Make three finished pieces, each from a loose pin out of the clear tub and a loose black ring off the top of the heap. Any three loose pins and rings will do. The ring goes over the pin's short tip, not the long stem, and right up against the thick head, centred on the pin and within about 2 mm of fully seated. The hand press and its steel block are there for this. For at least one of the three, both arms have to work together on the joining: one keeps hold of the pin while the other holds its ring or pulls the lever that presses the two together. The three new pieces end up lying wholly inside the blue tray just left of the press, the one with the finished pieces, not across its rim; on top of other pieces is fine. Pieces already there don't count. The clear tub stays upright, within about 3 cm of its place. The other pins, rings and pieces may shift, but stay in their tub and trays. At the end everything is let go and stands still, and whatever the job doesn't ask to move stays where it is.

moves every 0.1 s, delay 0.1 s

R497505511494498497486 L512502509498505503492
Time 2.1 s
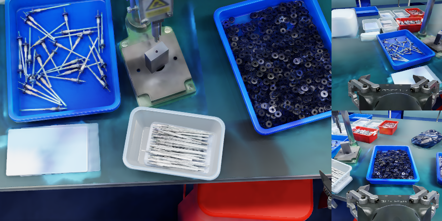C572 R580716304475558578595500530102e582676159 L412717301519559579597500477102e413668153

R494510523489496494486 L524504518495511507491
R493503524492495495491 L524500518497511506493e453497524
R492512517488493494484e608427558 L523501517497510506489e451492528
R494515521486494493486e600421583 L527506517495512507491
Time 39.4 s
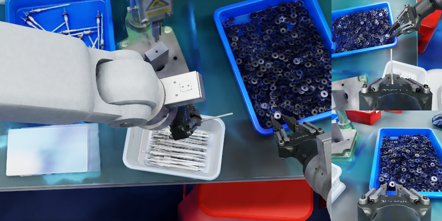C572 R559746332478570568595501530020e634627261 L519725322542590512513507401005e422595302

R502502502e496497507
R503501501e497496506
R503501501500500500479
R503501501500500500479
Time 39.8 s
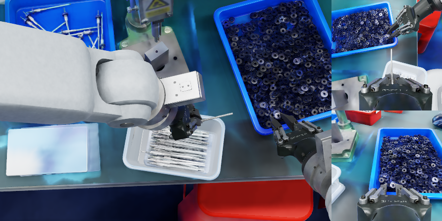C572 R558746333478569569595501530016e633626263 L519725322542590512513507401005e422595302

R502501500500500500489
R503502500
R503502499
hold
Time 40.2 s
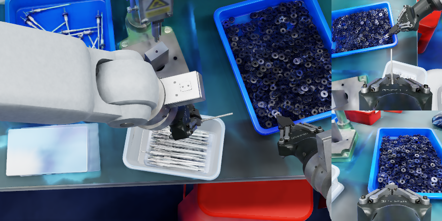C572 R559746333478569569595501530000e633626263 L519725322542590512513507401005e422595302

hold
R500500500
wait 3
R507485498499497499514
R513470496498494499509
R521473506498489499514
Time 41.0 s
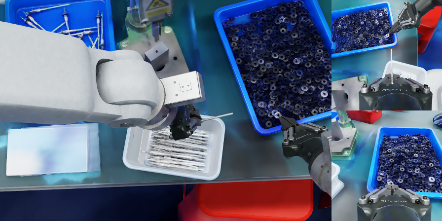C572 R561744331476571566594500534005e635624258 L519725322542590512513507401005e422595302

R528484515498484498508
R540494523498486496511
R539499522498488497507
R530500518499491497500
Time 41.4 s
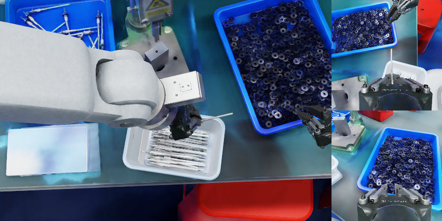C572 R571739335464575555584501554019e639620243 L519725322542590512513507401005e422595302

R526503514499493497500
R519503511499493498500e498498507
R518503510500495498500e498499507
R513503508500496498500
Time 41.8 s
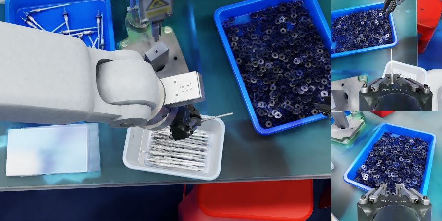C572 R580740339460577549578501563021e638618245 L519725322542590512513507401005e422595302

R510503506499497498500
R508502505499497499500
R507501505
R507501505500498499500
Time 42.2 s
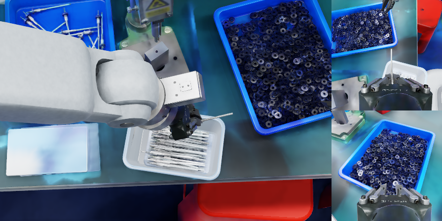C572 R584741341459578546575501566021e638617248 L519725322542590512513507401005e422595302

R505501504
R505500505501497499500
R504500504
R502500504
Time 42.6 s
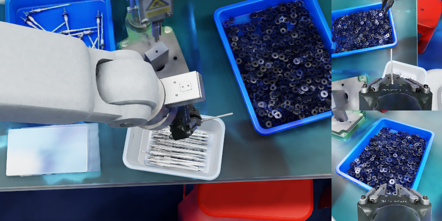C572 R586742341458579545573500568021e637617249 L519725322542590512513507401005e422595302

R500500503
R499499503
R499498502
R498498502
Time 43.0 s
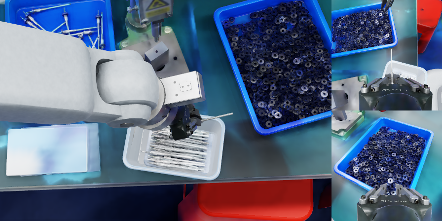C572 R587742342458579545573500568021e637617250 L519725322542590512513507401005e422595302

R498498502
R499499501
R499499501
hold
R497503502
R496505503
R497506503
